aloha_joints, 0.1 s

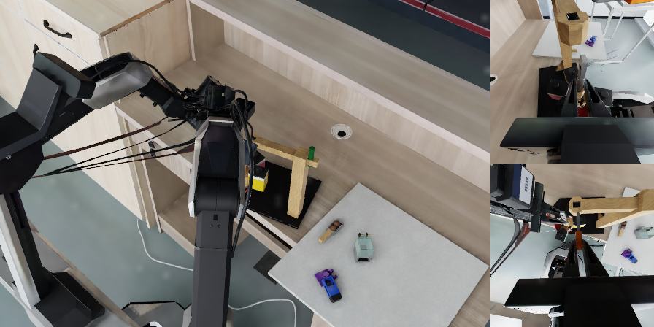R joints 41 123 -90 18 -20 19, 413 -50 248, 56 14 -82, 25 -97 0, 9. L joints -22 152 -105 -7 -56 43, 470 -2 154, 4 -93 -38, -100 -5 2, 12. Camera -151 -547 1073, 50 43 -75, 65 -76 0
[-0.378, 2.659, -1.835, -0.115, -0.975, 0.747, 0.11, 0.721, 2.145, -1.570, 0.315, -0.352, 0.333, 0.09]

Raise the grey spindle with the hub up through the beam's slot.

[-0.378, 2.652, -1.834, -0.122, -0.980, 0.742, 0.00, 0.721, 2.145, -1.570, 0.315, -0.352, 0.333, 0.00]
